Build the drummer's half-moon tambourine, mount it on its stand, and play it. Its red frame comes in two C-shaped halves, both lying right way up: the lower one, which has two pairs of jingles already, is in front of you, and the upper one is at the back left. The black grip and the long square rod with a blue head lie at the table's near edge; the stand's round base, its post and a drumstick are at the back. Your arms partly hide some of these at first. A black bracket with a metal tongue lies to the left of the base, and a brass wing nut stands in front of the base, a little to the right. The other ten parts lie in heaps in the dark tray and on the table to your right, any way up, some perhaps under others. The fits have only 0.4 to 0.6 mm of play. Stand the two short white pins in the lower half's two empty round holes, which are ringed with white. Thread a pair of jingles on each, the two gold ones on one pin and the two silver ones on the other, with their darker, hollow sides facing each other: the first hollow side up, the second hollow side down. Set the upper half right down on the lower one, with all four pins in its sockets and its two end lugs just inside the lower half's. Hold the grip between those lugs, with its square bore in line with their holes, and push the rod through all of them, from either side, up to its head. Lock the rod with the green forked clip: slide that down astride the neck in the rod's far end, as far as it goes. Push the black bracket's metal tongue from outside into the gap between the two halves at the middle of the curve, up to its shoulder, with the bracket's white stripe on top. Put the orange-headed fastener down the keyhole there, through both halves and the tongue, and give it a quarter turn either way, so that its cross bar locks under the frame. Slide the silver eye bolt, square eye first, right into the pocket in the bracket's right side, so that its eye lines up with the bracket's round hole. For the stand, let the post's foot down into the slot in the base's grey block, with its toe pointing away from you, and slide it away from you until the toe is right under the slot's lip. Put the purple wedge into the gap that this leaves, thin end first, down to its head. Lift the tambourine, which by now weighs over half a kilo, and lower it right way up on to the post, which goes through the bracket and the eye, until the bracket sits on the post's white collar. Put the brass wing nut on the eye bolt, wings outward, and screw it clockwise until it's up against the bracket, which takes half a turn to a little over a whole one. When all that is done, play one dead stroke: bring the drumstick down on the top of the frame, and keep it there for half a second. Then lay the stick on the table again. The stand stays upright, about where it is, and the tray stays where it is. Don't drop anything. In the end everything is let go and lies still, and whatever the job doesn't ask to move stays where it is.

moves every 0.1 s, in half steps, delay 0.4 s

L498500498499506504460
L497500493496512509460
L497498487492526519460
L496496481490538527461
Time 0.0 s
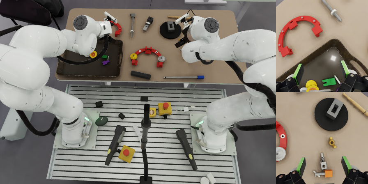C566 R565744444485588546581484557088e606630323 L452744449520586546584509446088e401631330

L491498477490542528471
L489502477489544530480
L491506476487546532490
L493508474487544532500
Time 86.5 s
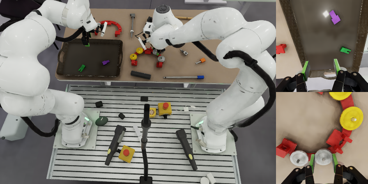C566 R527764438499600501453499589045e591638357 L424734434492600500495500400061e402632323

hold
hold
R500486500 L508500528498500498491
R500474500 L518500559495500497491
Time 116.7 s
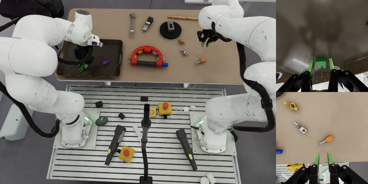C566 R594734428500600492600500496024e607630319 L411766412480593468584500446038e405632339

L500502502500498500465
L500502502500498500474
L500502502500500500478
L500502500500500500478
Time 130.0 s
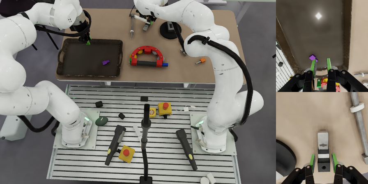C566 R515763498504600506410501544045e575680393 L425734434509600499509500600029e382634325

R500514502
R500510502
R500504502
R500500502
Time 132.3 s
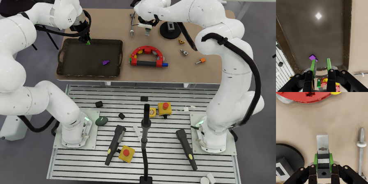C566 R515758477503600502402503518029e582660383 L425734434509600499509500600029e382634325

R497500493
R498496502
hold
hold
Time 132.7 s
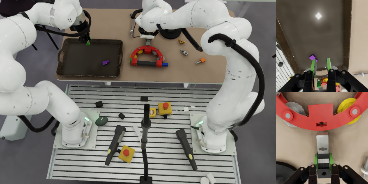C566 R515765465501600500400501510029e585655379 L425734434509600499509500600029e382634325

hold
R499498496
R499500494
R500500490
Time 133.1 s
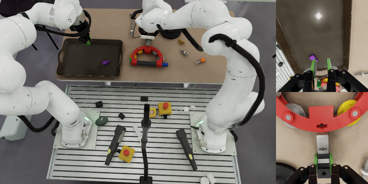C566 R515765465500600500400500509029e585654378 L425734434509600499509500600029e382634325

R501500488
R499498487
R498498489
R499500487
R499500484
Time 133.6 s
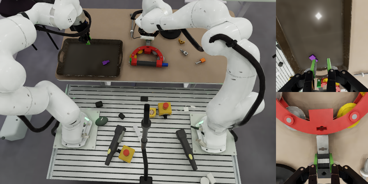C566 R515765464501600500400501509029e585654378 L425734434509600499509500600029e382634325

R497500475
R498500471
R497500475
R498500479
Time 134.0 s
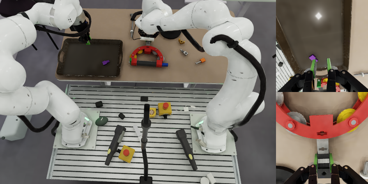C566 R514765461501600500400501509029e585652377 L425734434509600499509500600029e382634325

R499500484
R499500485
R499500485
R498500489
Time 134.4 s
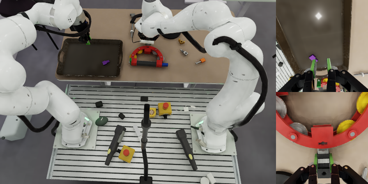C566 R514765456500600500400501509029e586650374 L425734434509600499509500600029e382634325

R500500492
R500500492
R500500492
R499500494
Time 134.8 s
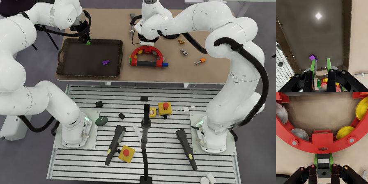C566 R514765453500600500400500509029e586649372 L425734434509600499509500600029e382634325

hold
hold
hold
hold
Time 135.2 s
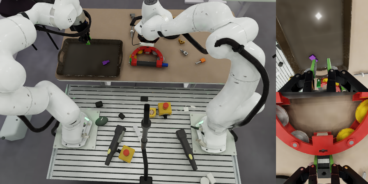C566 R514765452500600500400500509029e586648371 L425734434509600499509500600029e382634325

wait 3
R500500500500500498514
R500500500500500498512
R500500500500500500512
R501500504500500500505
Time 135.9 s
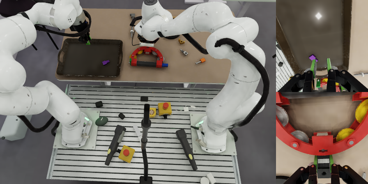C566 R514765451500600500400500509029e586648371 L425734434509600499509500600029e382634325

R501500504
hold
hold
hold
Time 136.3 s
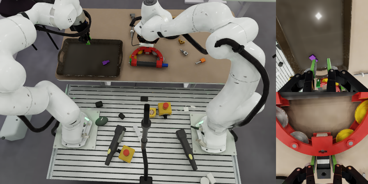C566 R513765451501600500400501509041e586648371 L425734434509600499509500600029e382634325

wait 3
R500486500
R500472500
R523454491492508500500
R543450483484518501500
R578460478473528500500
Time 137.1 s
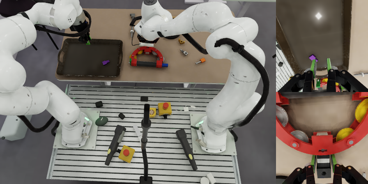C566 R513765452501600500400501509040e586648371 L425734434509600499509500600029e382634325

R597474470467534503500
R608486466466536507500
R608488466470532508500
R604492463471530510500
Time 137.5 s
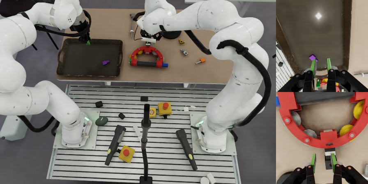C566 R520756450501600492402502519040e589645368 L425734434509600499509500600029e382634325

R602494465473530513500
R605498467474530515500
R605498467476528517500
R603500467479528520500
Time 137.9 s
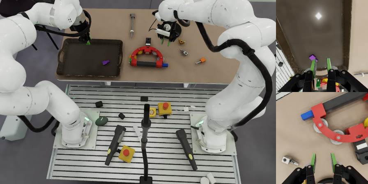C566 R543753443492595469410507543040e597642365 L425734434509600499509500600029e382634325

R605504467479530522500
R602508465480530524500
R599510466482532527500
R599514468483534531500
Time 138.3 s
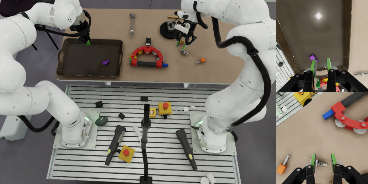C566 R566753437473585455421507561040e605640363 L425734434509600499509500600029e382634325

R597518468485536534500
R574518477489532530500
R551514482493524523500
R516504493496510509500
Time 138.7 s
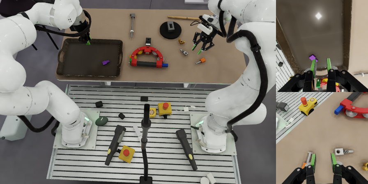C566 R586754431451573452434505575040e613639362 L425734434509600499509500600029e382634325

hold
R493498503
hold
hold
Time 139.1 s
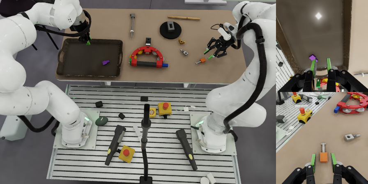C566 R603758425427556461453500588040e623643365 L425734434509600499509500600029e382634325

hold
hold
hold
hold
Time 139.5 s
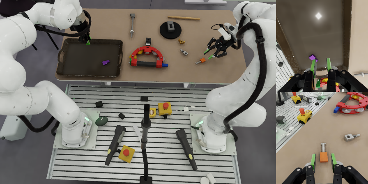C566 R603758425426555461454501589040e623643366 L425734434509600499509500600029e382634325

hold
R496510499
R492520498
R490526498
R492524498
R496518499
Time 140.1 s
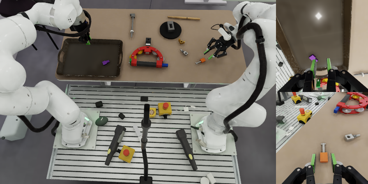C566 R603758425426555461453501589040e623643366 L425734434509600499509500600029e382634325

R496514499
R496512501
R496512501
R494514501
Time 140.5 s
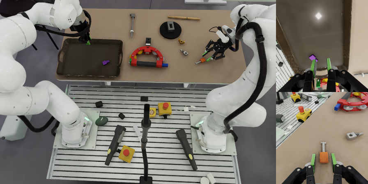C566 R602762424426555461454501589040e624644367 L425734434509600499509500600029e382634325

R496512499
R496506501e515504499
Re515502497
R502500500500500502460
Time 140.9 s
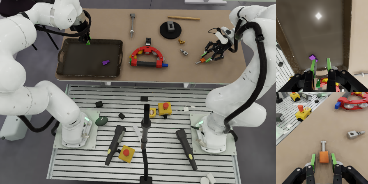C566 R601765424426555461454501589040e624644368 L425734434509600499509500600029e382634325

R502502498500498502460
R498502500500498502463
R502500502500500500472
R502498500500500500478
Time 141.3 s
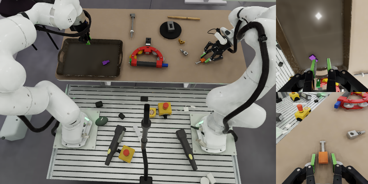C566 R600766424426555461454500589040e626645368 L425734434509600499509500600029e382634325

R500500500500500500478
R500500500502500500478
hold
hold
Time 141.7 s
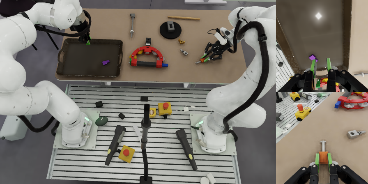C566 R600766424426555461453500588023e626645368 L425734434509600499509500600029e382634325

hold
hold
hold
hold
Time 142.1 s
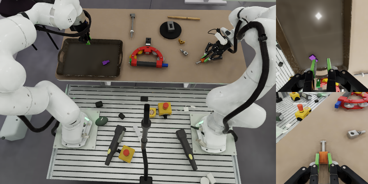C566 R601766424426555461453500588023e626645368 L425734434509600499509500600029e382634325

R500486500
R500472500
R490452500491502494490
R481446502482506488490
R459452508471510475490
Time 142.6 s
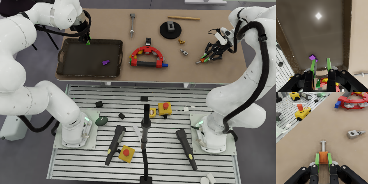C566 R601766424426555461453499588023e626645368 L425734434509600499509500600029e382634325

R448462511460514467490
R438468513459514463490
R439468516461516463490
R437468515463520461490
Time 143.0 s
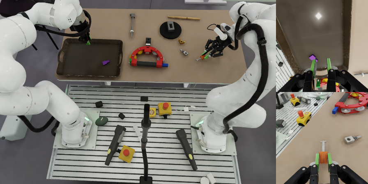C566 R598757424428556459458511590023e622642364 L425734434509600499509500600029e382634325

R433470516466520460490
R427474517468520456490
R426474519468520456490
R426478521472522457490
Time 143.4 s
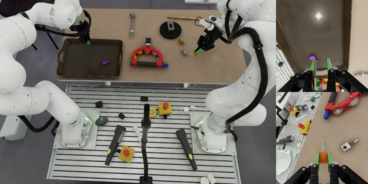C566 R585750427438561450477547585023e616640363 L425734434509600499509500600029e382634325

R424482522473524455490
R422486522477524454490
R420486522479524455490
R422490522481528453490
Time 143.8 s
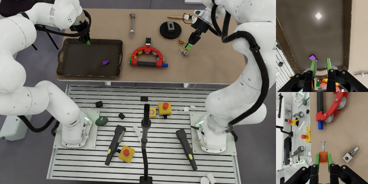C566 R569744430450567444510568573023e610640364 L425734434509600499509500600029e382634325

R424492522481528453490
R424496522485528454490
R424498522487530454490
R428502521490532453490
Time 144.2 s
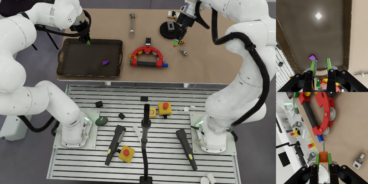C566 R551741434463572441547569555023e604643369 L425734434509600499509500600029e382634325

R428504521492532453490
R432508522496532454490
R436510521496534454490
R443514518499534455490
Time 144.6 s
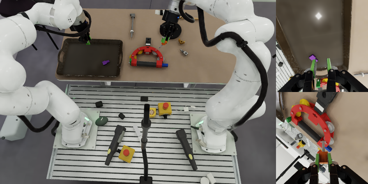C566 R537740438473576441575555537023e597648374 L425734434509600499509500600029e382634325

R447518517501534457490
R463514512501524467490
R476510509500516480490
R494504509500508490490
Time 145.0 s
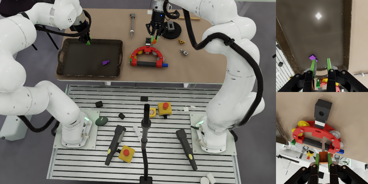C566 R521742441485581443596526512023e588655380 L425734434509600499509500600029e382634325

hold
hold
hold
hold
